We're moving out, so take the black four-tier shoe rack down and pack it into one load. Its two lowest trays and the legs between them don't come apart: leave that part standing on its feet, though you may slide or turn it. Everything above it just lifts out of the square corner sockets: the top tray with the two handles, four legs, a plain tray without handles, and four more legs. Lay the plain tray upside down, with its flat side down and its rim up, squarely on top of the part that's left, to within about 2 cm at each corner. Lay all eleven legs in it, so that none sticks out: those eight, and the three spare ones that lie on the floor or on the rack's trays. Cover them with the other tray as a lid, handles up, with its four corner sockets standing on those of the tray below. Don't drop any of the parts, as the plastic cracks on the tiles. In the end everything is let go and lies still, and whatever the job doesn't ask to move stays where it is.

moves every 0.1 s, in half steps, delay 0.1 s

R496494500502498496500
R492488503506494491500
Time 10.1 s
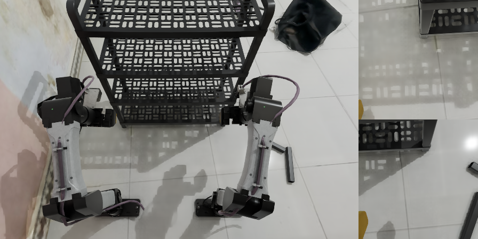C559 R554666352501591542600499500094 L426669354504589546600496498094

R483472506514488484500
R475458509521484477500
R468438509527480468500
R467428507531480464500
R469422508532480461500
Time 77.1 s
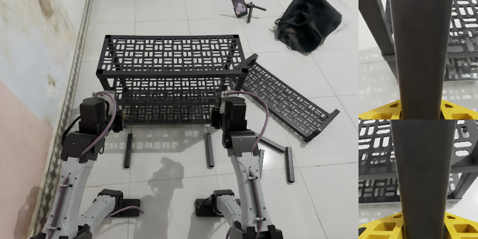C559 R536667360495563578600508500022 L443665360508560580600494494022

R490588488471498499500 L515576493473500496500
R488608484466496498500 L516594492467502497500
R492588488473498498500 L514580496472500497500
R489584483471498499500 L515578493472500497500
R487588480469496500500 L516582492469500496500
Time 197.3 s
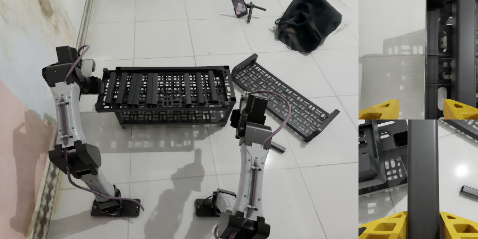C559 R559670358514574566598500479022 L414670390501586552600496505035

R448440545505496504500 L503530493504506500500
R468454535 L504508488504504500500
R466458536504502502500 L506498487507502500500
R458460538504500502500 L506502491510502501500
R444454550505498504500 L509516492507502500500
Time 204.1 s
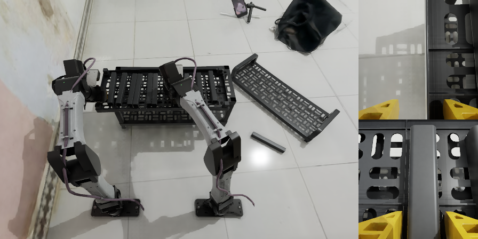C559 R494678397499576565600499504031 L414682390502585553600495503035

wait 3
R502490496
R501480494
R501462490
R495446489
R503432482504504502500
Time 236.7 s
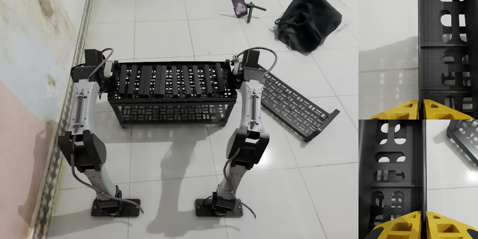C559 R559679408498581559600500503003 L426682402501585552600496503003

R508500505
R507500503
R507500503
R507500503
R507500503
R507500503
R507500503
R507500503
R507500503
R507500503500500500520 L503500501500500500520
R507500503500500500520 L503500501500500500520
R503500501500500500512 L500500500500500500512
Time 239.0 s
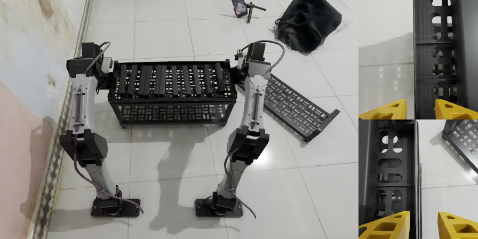C559 R562670407498581559600500502022 L427675400504587549600494503022

R574458467505508471512 L487420475521496503506
R582480462502508466512 L483432466523494502506
R570490460500506467506 L480438461521494503500
R561500459496502464508 L479442452523494502500
R557510464494496461508 L479450452521494503500
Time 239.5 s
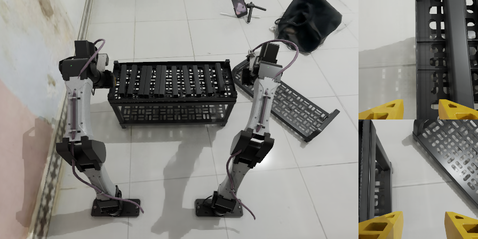C559 R576669404512579560599487498035 L426667397505583555600493503027

R552518467491496463500 L482460452518494503500
R547536473486492466508 L480468454517496504508
R540546481484490467508 L481474451515496505508
R535548485484488467500 L479478449515496505505
R532552487484486467507 L481482451515498505505
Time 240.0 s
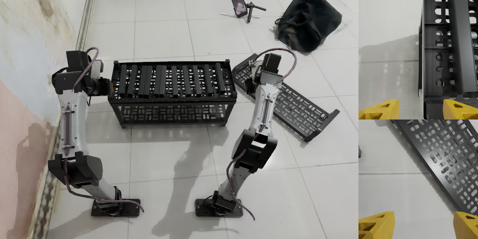C559 R587681401524580555595469504047 L424667388505580560599491505035

R530554491483486470507 L482486450513498506505
R528558492483486470500 L482492450511498507500
R522542493487490475500 L485486462511498507500
R523554492482490476505 L484490463511498507500
R529562498483488473505 L483496459511498507500
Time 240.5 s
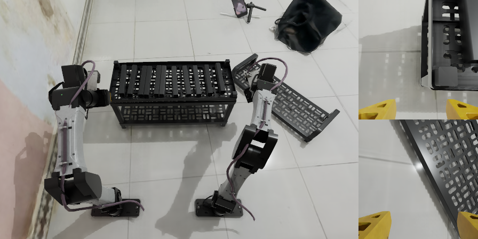C559 R592694401531579552588455516055 L423670379505578562599490506040

R535580499480488472500 L483504451510498508500
R527572494480490480500 L485494465511498510500
R529574493477492479500 L486494466513498509508
R534570497479490475500 L484504463513498509508
R539582499480490472500 L483512451510498508500
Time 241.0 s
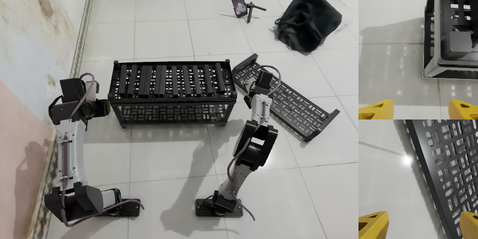C559 R598707403538578550579445525058 L421676371504577563599490506045

R531572492479492478500 L486500464510498508500
R531574490477492479500 L487500468511498510500
R535570495478492476500 L486508466514498510500
R542580495477492475500 L484518456511496510500
R531572490477494479500 L487506465511498510500
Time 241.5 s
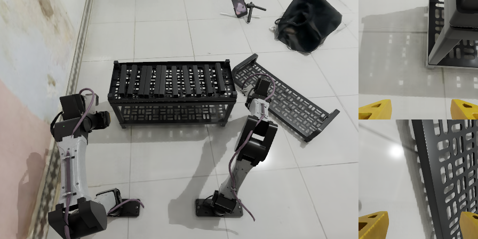C559 R605720404546575547569436534058 L420683363503576565599490508047

R533572489477494479500 L486512464514496510500
R536568494478492476500 L487524456514496510500
R533562493480494480500 L487524456511494510500
R525556487478496483500 L488524458514494510500
R520540490483498487500 L487530456516494511500
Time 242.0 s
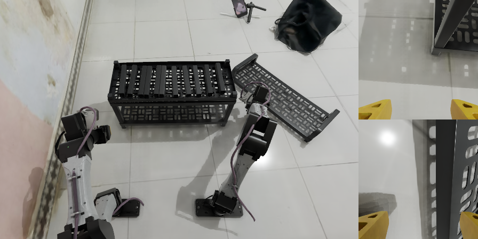C559 R613733404553574543559432544058 L419692354500573568599491510047

R516524495488498489500 L488528458514494510500
R511518495490500492500 L489524464514494510500
R507518493491502494500 L489518471514494510500
R505518492491502496500 L490518473514494510500
R505518492492502498500 L490506480511494510500
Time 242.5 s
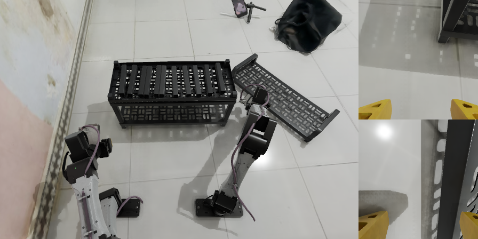C559 R615735404555572542555431547058 L419702345496569573599492514047

R504518491492502498500 L490502485511494510500
R502510496494502499500 L489492493508496509500
R501504497 L487488499507496507500
R500500500497502499500 L487482501505498508500
R498494504 L488482500505498508500
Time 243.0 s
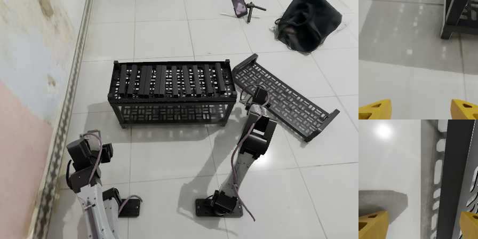C559 R615735404555572542554431547058 L419704342494566575599493515047

R497490507499500498500 L489482502505498508500
R496484509 L489482502505498508500
R496484509501500497500 L489482502505498508500
R496484509 L489482502505498508500
R496484509 L489482502505498508500
R496484509 L489480502505496508500
R496484509 L489482502503496508500
R496484509 L488484500502496506500
R496484509 L489484502502496506500
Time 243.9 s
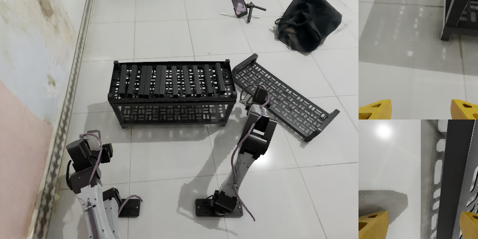C559 R615735404555572542554431547058 L419704343493565576599493514047

R498484508 L491484501502496506500
R502486506 L489484502502496506500
R500490504 L489484502503496505500
R500490504 L489484502503496505500
R500490504 L491484501502498506500
R500492504 L489484502502496506500
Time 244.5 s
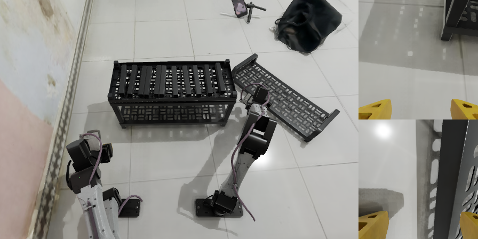C559 R615734404556572542554430547058 L419704343493565576599493514047

R499492503 L489484502502496506500
R499492503 L489484502502496506500
R499494503 L489484502503496505500
R499492503 L489484502503496505500
R499494503 L489484502502496506500
R499494503 L489484502502496506500
R499492503 L489484502502496506500
R499492503 L489484502502496506500
R499494503 L489484502503496505500
R506500510 L491484501503496505500
R513508517 L491484501502496506500
R524518523 L489484502502496506500
R530532521 L489484502502496506500
R536534522495500503500 L489484502503496505500
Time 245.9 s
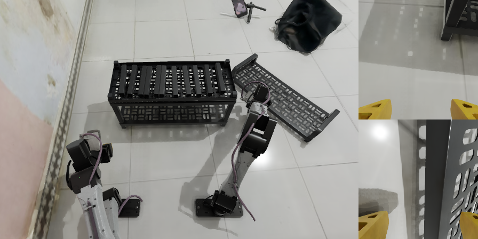C559 R617734408556570543553429546058 L419704343493565576599494514047

R544526524 L491484501503496505500
R545524526 L491484501503496505500
R540524526 L489484502502496506500
R525524517 L489486502502496506500
R522524512496496505500 L489484502502496506500
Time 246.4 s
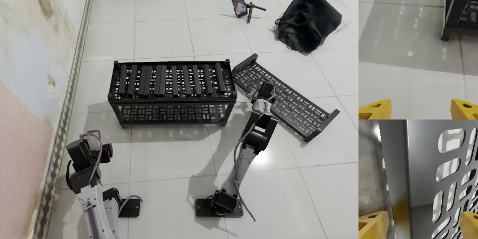C559 R625735414558570542553429546058 L419704343493565576599494514047

R519524512496496505500 L489484502502496506500
R518524510 L489484502503496505500
R516524506 L491484501503496505500
R512524504 L491484501503496505500
R508524502 L489484502502496506500
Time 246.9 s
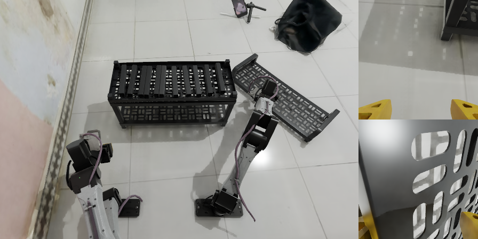C559 R628735417557570543553429546058 L419704343493565576599494514047

R506524498 L489486502502496506500
R505524497 L489486502502496506500
R505524497 L489484502502496506500
R500512496 L491484501502496506500
R497498495498500501500 L491484501503496505500
R498498497 L491484501503496505500
R498500497 L491484501503496505500
R496500498 L489486502502496506500
R496500498 L489486502502496506500
R496500498 L491486501502496506500
R496500498 L491486501503496505500
R496500498 L491484501503496505500
R496500498 L491484501503496505500
R496500498 L491486501502496506500
R496500498 L489486502502496506500
R496500498 L489486502502496506500
R496500498 L491486501503496505500
R496500498 L491486501503498505500
R494496494 L491486501503498505500
R491494494 L491486501502496506500
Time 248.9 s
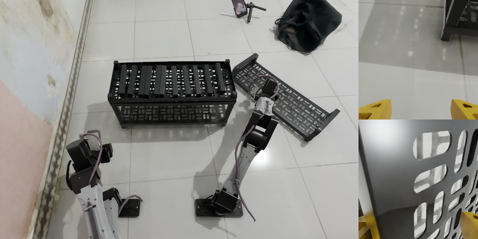C559 R629735417556571542553429547058 L419704343493565576599494514047

R485490488 L491486501502496506500
R481488486 L491486501502496506500
R485488488 L491486501503496505500
R489480493 L491486501502496503500
R490474495 L491486501
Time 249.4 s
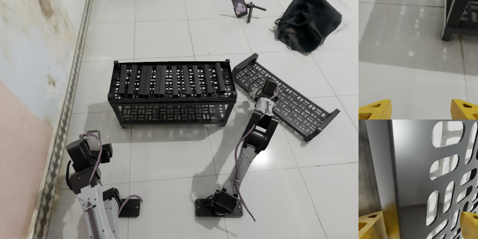C559 R627735414556572541554431548058 L419704342493565576599494515047

R489470498 L492486503503496505500
R491466501 L492486503502496506500
R492468503506502498500 L491486501502496506500
R493472504508502497500 L489486502502496506500
R494474506508502497500 L491486501502496503500
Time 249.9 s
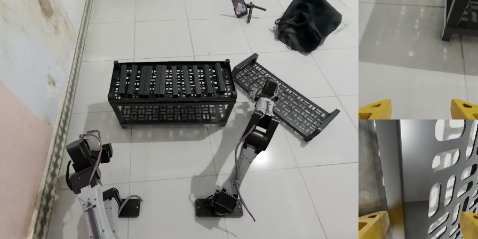C559 R627734413555573540555432549058 L419704342493565576599494515047

R494474506506500498500 L491486501
R497478507505500497500 L492486503
R498482508505500497500 L492486503502496506500
R498482508505500497500 L491486501502496506500
R498482508505500497500 L489486502502496506500
R498482508505500497500 L491486501503496505500
R498482508505500497500 L491486501
R498482508505500497500 L492486503
R500484507 L492486503
R500484504 L491486501
R501486502 L491486501500496504500
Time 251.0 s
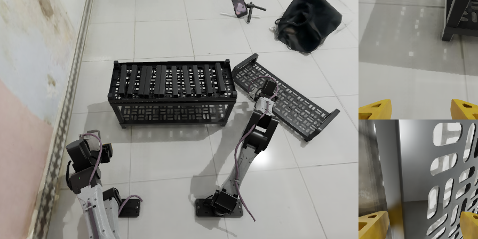C559 R626734414555573541554431548058 L419704342493565576599494515047

R503488501 L491486501500496504500
R503488501 L491486501503496505500
R503488501 L491486501503496505500
R503488501 L492486503
R503488501 L492486503
R503488501 L491486501500496504500
R503488501 L491486501500496504500
R503490501 L491486501502496506500
R502494499 L491486501500496504500
L491486501
L492486503
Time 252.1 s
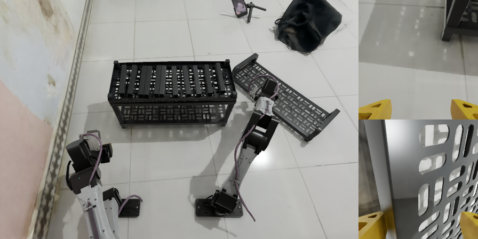C559 R626732414556571542554430547058 L419704342493565576599494515047

R501504497 L492486503
R501504497 L491486501
R501504497 L491486501502496503500
R499504498 L491486501502496503500
R499504498 L492486503
R501504497 L492486503502496506500
R499504498 L492486503502496506500
R499504498 L489486502500496504500
R501508502 L491486501
R502510503 L492486503
R506518506 L492486503
R511526510 L491486501503496505500
R511528510 L491486501503496505500
R512530511498502501500 L492486503502496506500
R512530511 L492486503
R513530509 L491486501502496503500
R510530505 L491486501
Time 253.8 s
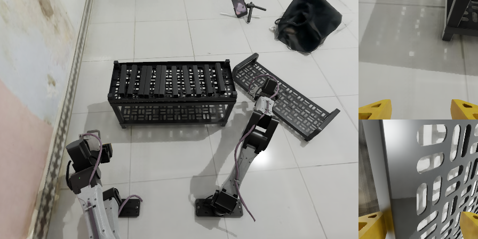C559 R627732415556571542553430547058 L418704342492565576599494515047

R510530505 L492486503
R509518504500502500500 L492486503
R508508502502502496500 L492486503
R507472503513502487500 L492486503
R507442503520502480500 L492486503
R496446493519502478494 L492486503
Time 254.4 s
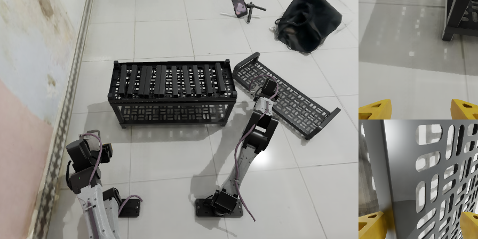C559 R628731417559566546551425542058 L418704342492565576599494515047

R489446493519500474493 L492486503
R487456494519500474491 L494486502
R486468490516500473495 L494486502
R487476487514500474493 L497488502
R486476485514500474494 L497490502
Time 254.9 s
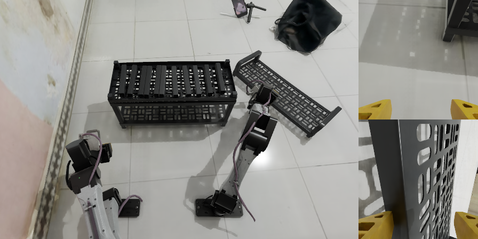C559 R628727418569547555538412528047 L418703343492565576599495515047

R489478486514500474491 L497490502
R489482486513500473494 L497490502
R490498485510500475491 L497490502
R490524480504502476494 L497490502
R490540480500502481493 L497490502
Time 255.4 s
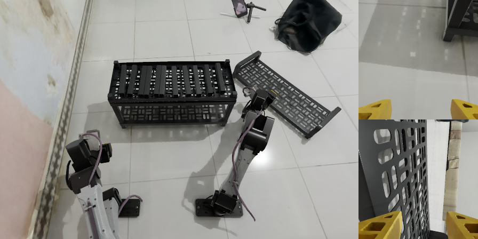C559 R627721418576523561520403511034 L418703343492565576599495515047

R488556481495502484495 L497490502
R489570483487500491495 L498490501
R490570485485500495500 L498494501
R491560489486500497473
R493554493486500500474
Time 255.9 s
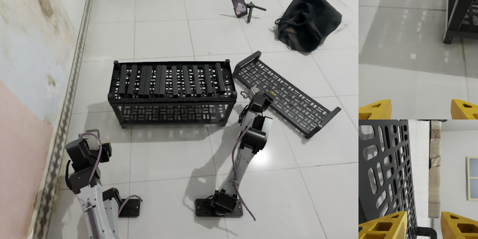C559 R627720417578510562510401504017 L418702343491564576599495515047

R493558493485500502492
R493558493485500502500
R493558493486500504500
R493558493486498504500
R493552493489498502500
R492544495492498498500
R491544494495500496500
R490550492494500494500
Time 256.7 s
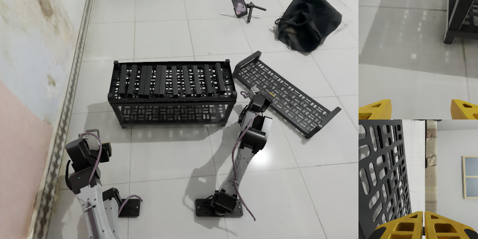C559 R627718417579506561507400501000 L418702343491564576599495516047

R490556492491500494500
R491560489491500494500
R492558491490500495500
R492560491488500496500
R493560493486500500500
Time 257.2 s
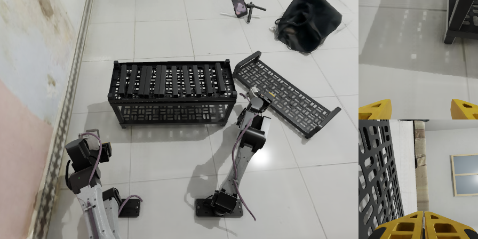C559 R627716417579497561500400495000 L418702343491564576599495516047

R493558493487500501500
R491556494485498502500
R491558494485498502500
R493564493483498504500
R496568493484498505500
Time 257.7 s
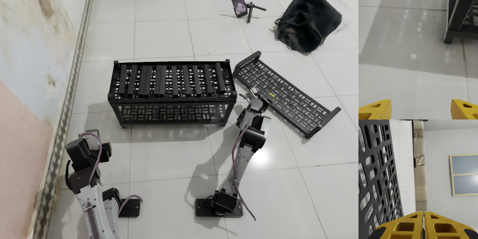C559 R627717417579496561499400495000 L418702343491564576599495516047

R496572493483498506500
R497576492483498506500
R497580492481498507500
R497578492481498507500
R497572492483498506500
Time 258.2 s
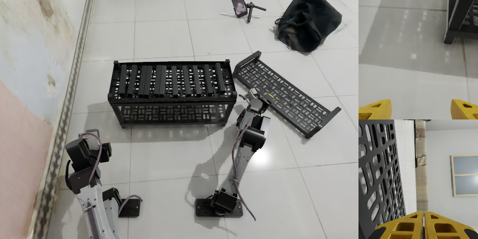C559 R627719417579498561500400497000 L418702343491564576599495516047

R497564492484498505500
R497562492484498505500
R497562492484498505500
R497562492484498505500
R497562492486498504500
R497562492486498504500
R496554493486498504500
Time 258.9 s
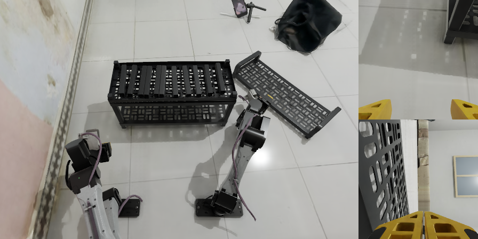C559 R627722416579500561501400499000 L418702343491564576599495516047

R497540495490498504500
R497534495492498503500
R497532495492498503500
R497534495492498503500
R497532495492498503500
R498532497492498503500
R498532497492498503500
R498532497492498503500
R497532495492498503500
R497532495492498503500
R498530497492498503500
R498528497492498503500
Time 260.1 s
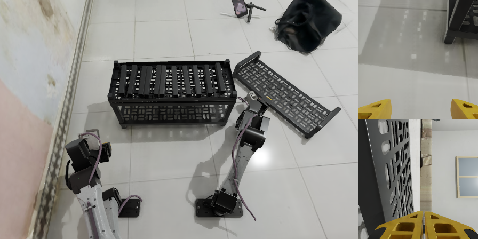C559 R627724416579502561502400501000 L418702343491564576599495516047

R496528498492498503500
R496526498494498502500
R498524497494498502500
R498524497494498502500
R498524497494498502500
R498524497494498502500
R496524498494498502500
R497522499
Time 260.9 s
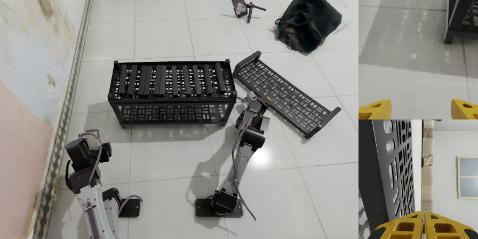C559 R627726415579503561502400502000 L418702343491564576599495516047

R497514499
R500508500
R498506501
R498506501
R498506501
R500506500
R500506500
R500506500
R500506500
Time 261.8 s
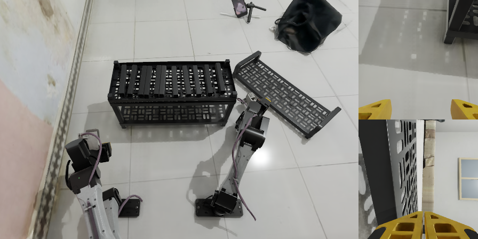C559 R626727415579504562503400504000 L418702343491564576599495516047

hold
hold
hold
hold
R497490499499500503514
R496480498500502504507
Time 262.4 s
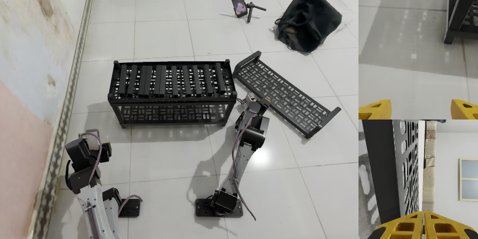C559 R626728415578505562503400505002 L418702343491564576599495516047

R491480494495502510509
R487472491495504515500
R483462492493504519516
R481454496494506520513
R482436505498506520518
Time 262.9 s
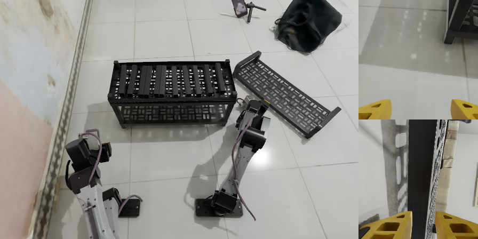C559 R624734412577523559514403520021 L418702343491564576599495516047

R484426512503506519513
R489428516506506520515
R491432520506506520509
R492438521504504521510
R493442523503500524506
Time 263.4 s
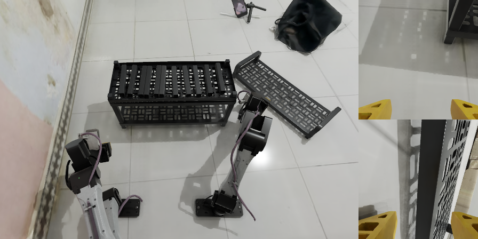C559 R621733411573544552531411533045 L418702343491564576599495516047

R498456523500500526508
R503470519498500527505
R507488519496502527506
R512506516494504528500
R525510517498506523505
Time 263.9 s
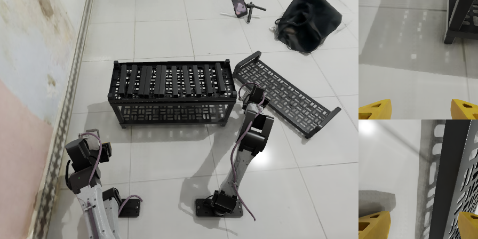C559 R617734410562565544547424546056 L418702343491564576599495516047

R530512517500508519500
R530516517501506513500
R529522515501504509500
R523522509502504506500
R518526505
